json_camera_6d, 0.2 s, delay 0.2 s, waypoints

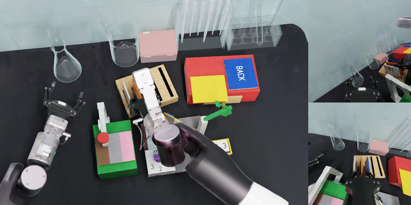R -42 -18 1108, -30 -47 83, 93 -33 15, 15. L -236 -28 1066, 22 -85 48, 90 36 23, 69. Camera 1084, 0 -42 -91
{"right": {"position": [-0.042, -0.018, 1.108], "rotation": [-0.204, -0.820, -0.534, 0.931, -0.332, 0.154], "gripper": 0.015}, "left": {"position": [-0.236, -0.028, 1.066], "rotation": [0.369, -0.382, -0.847, 0.903, 0.365, 0.228], "gripper": 0.069}}

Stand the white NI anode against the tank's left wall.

{"right": {"position": [-0.040, -0.024, 1.076], "rotation": [-0.199, -0.821, -0.535, 0.933, -0.326, 0.153], "gripper": 0.016}, "left": {"position": [-0.236, -0.028, 1.066], "rotation": [0.369, -0.382, -0.847, 0.903, 0.365, 0.228], "gripper": 0.069}}
